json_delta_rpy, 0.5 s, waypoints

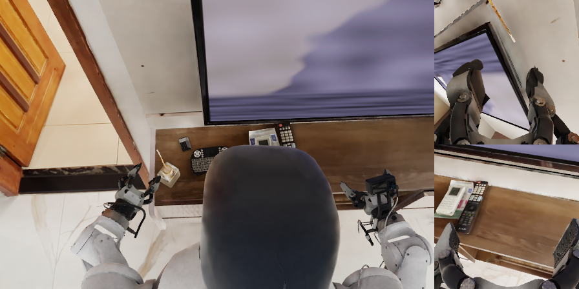R 360 -352 197, 93 25 -25, 27 -96 3, 120. L 358 254 221, 89 -41 -20, 46 79 41, 50. Camera -15 34 1248, 41 2 -91, 1 -100 -2

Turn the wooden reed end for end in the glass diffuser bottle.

{"left": {"position": {"x": 9.8, "y": -2.8, "z": -50.8}, "rotation": {"roll": -21.6, "pitch": 11.7, "yaw": -6.0}, "grip": 0.40}}
